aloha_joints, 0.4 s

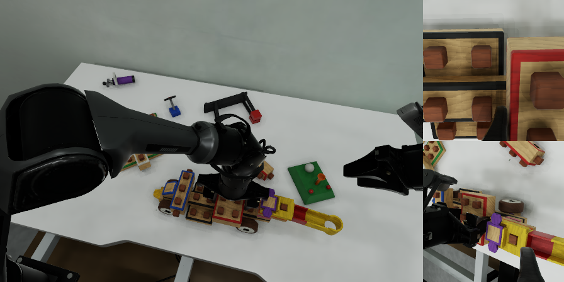R joints -14 95 -51 47 63 -45, 289 -234 225, 14 63 -76, 9 -78 -62, 41. L joints -49 126 -81 2 49 -52, 253 -17 84, -1 0 -100, -2 -100 0, 64. Camera 21 -22 643, 56 12 -82, 21 -98 0
[-0.864, 2.206, -1.408, 0.033, 0.855, -0.905, 0.64, -0.245, 1.651, -0.898, 0.824, 1.105, -0.789, 0.41]

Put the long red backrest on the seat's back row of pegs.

[-0.865, 2.206, -1.413, 0.033, 0.860, -0.906, 0.73, -0.245, 1.651, -0.898, 0.824, 1.105, -0.789, 0.42]
